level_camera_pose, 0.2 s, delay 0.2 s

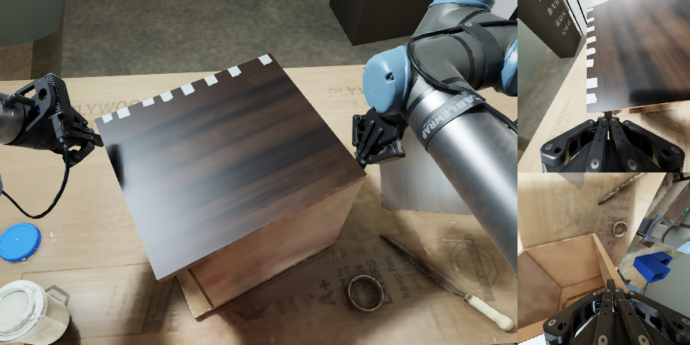R 185 579 353, -34 85 -41, 36 -29 -89, 0. L -311 579 416, 41 83 37, 36 23 -91, 1. Camera 902, 0 86 51, 100 0 0
R546645338466585459536471411000 L422645354541583537536523409001

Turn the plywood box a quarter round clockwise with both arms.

R546644337465584459534471411000 L423644356542583537534524409000
